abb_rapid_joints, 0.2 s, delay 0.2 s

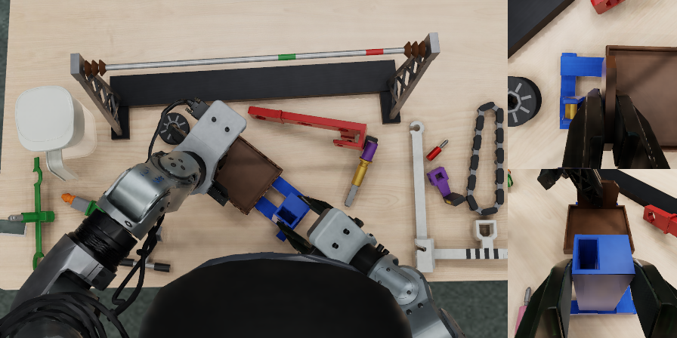R joints 2 -19 27 8 -1 -12 25, 188 -32 78, 56 71 -43, 79 -62 0, 37. L joints -34 30 -37 5 -34 55 2, 273 71 42, 38 -30 -87, -61 -79 0, 6. Camera 109 20 821, 18 0 -98, 2 -100 0
T_ROB_R: MoveAbsJ [1.8,-19.4,27.1,7.8,-1.4,-12.4,24.5], vmax, fine, tool0;
T_ROB_R: g_MoveTo 36.6;
T_ROB_L: MoveAbsJ [-33.6,30.0,-36.6,5.0,-34.2,54.9,1.6], vmax, fine, tool0;
T_ROB_L: g_MoveTo 5.6;

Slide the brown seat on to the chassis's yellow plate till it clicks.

T_ROB_R: MoveAbsJ [1.9,-19.9,27.5,6.9,-1.5,-10.4,24.8], vmax, fine, tool0;
T_ROB_R: g_MoveTo 0.0;
T_ROB_L: MoveAbsJ [-35.6,28.4,-36.5,6.6,-33.8,54.4,1.4], vmax, fine, tool0;
T_ROB_L: g_MoveTo 0.0;
